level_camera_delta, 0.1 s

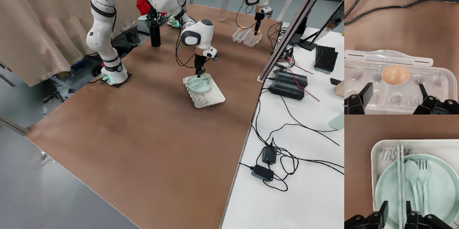R 178 701 853, 0 100 0, 28 0 -96, 32. L 793 697 1440, 16 97 -16, -48 -6 -88, 74. Camera 778, -1 82 58, 100 2 0

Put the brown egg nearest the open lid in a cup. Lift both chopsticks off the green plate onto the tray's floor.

R498502496500500500499 L503508499500500500501
